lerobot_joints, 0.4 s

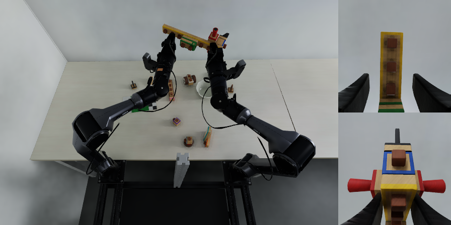R joints 44 75 -54 60 -44 32, 386 -142 439, 99 7 15, 15 -2 -99, 31. L joints -50 95 -77 -61 -44 -31, 424 18 441, 96 -21 17, -16 2 99, 51. Camera -170 16 934, 48 1 -88, 2 -100 0
{"right_j1.pos": 43.7, "right_j2.pos": 75.2, "right_j3.pos": -54.3, "right_j4.pos": 59.8, "right_j5.pos": -44.2, "right_j6.pos": 32.4, "right_grip.pos": 31, "left_j1.pos": -50.4, "left_j2.pos": 94.7, "left_j3.pos": -76.6, "left_j4.pos": -60.7, "left_j5.pos": -43.7, "left_j6.pos": -30.9, "left_grip.pos": 51}

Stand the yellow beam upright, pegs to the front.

{"right_j1.pos": 43.9, "right_j2.pos": 75.2, "right_j3.pos": -54.3, "right_j4.pos": 59.9, "right_j5.pos": -44.8, "right_j6.pos": 32.5, "right_grip.pos": 0, "left_j1.pos": -48.4, "left_j2.pos": 97.7, "left_j3.pos": -82.6, "left_j4.pos": -64.7, "left_j5.pos": -41.2, "left_j6.pos": -25.6, "left_grip.pos": 50}
